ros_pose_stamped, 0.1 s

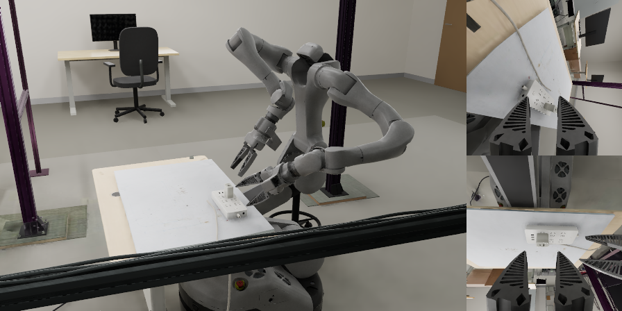R 356 83 143, 59 0 -81, 0 100 0, 77. L 382 233 101, 53 -62 -58, 37 -44 82, 73. Camera 950 1693 830, -32 -88 -34, -94 34 0
right_pose: {position: {x: 0.3556, y: 0.0825, z: 0.1429}, orientation: {x: -0.002, y: 0.951, z: -0.001, w: 0.310}}
right_gripper: {position: 0.0772}
left_pose: {position: {x: 0.3819, y: 0.2332, z: 0.1007}, orientation: {x: 0.833, y: 0.308, z: 0.162, w: 0.430}}
left_gripper: {position: 0.0734}

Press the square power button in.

right_pose: {position: {x: 0.3558, y: 0.0825, z: 0.1430}, orientation: {x: -0.002, y: 0.951, z: -0.001, w: 0.310}}
right_gripper: {position: 0.0777}
left_pose: {position: {x: 0.3791, y: 0.2307, z: 0.1015}, orientation: {x: 0.834, y: 0.304, z: 0.160, w: 0.431}}
left_gripper: {position: 0.0779}
